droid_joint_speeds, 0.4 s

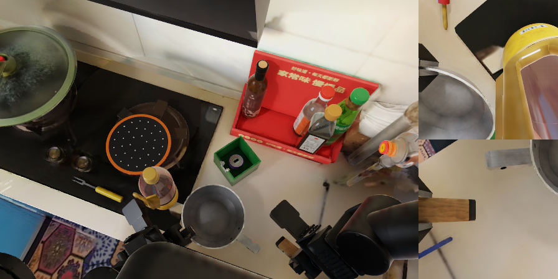R joints 70 -162 -18 -126 -116 16 -22, 237 -183 91, -3 0 -100, 87 -49 -2, 30. L joints 41 22 -24 -128 87 2 52, 201 96 45, 41 -26 -87, 73 -49 49, 4. Camera 148 22 886, 36 13 -93, 34 -94 0

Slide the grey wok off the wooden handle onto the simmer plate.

[0.27, 0.11, -0.35, 0.54, -0.70, -0.05, -0.35, 1.00, 0.04, 0.23, 0.15, -0.51, 0.10, 0.10, 0.24, 1.00]
